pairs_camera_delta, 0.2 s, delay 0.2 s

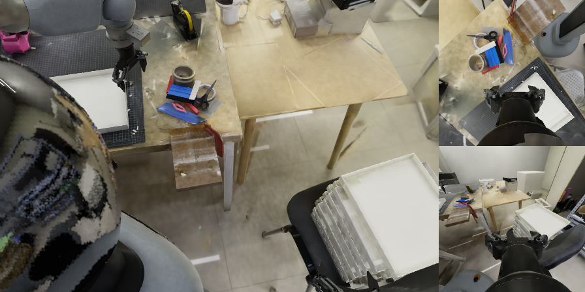R 286 275 779, 19 -40 90, 97 21 -11, 102. L -278 -210 1118, -3 51 86, -50 74 -45, 102. Camera 950, 0 -52 -86

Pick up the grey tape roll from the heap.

L: position x=+54 y=-67 z=+37 rotation rx=+2.2 ry=+3.4 rz=+19.6
